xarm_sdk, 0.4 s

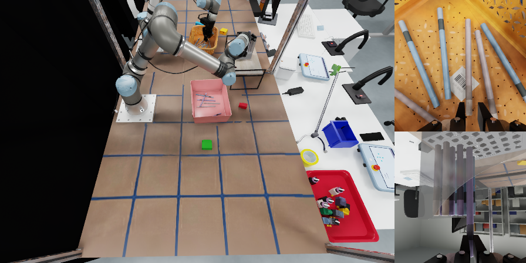R 763 -9 322, 43 86 -27, -90 44 0, 7. L 501 388 30, -26 -22 -94, -64 77 0, 17. Camera 420 -1111 979, 0 49 -87, 100 -1 -1
right.set_servo_cartesian([763.1, -9.1, 322.3, 179.8, 74.6, -116.4])
right.set_gripper_position(68)
left.set_servo_cartesian([500.7, 388.2, 30.4, 179.7, -19.9, -139.9])
left.set_gripper_position(163)

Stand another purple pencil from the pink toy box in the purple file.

right.set_servo_cartesian([762.3, -9.0, 318.8, 179.5, 74.5, -116.7])
right.set_gripper_position(0)
left.set_servo_cartesian([499.8, 385.2, 28.1, 179.8, -20.0, -139.9])
left.set_gripper_position(168)
